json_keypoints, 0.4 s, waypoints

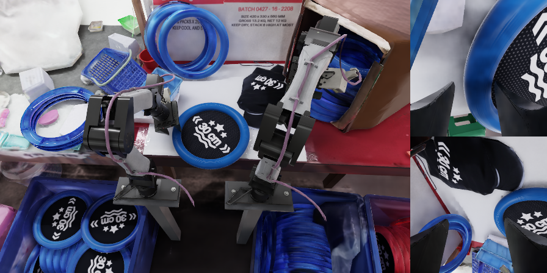R 288 -279 253, 36 -16 -92, -89 23 -39, 69. L 239 130 38, 29 -24 -93, 13 -95 28, 49. Camera -313 -55 872, 53 6 -84, 5 -100 -4
{"right": {"points": [244.5, -260.1, 363.6, 327.2, -289.1, 270.4, 247.9, -268.6, 236.0]}, "left": {"points": [204.7, 158.9, 149.2, 243.6, 97.6, 47.6, 234.7, 163.3, 28.0]}}

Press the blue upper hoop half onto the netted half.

{"right": {"points": [291.3, -307.2, 385.2, 363.5, -356.4, 291.8, 299.8, -305.0, 257.6]}, "left": {"points": [198.2, 157.5, 140.6, 231.8, 94.5, 38.0, 221.7, 161.0, 17.9]}}
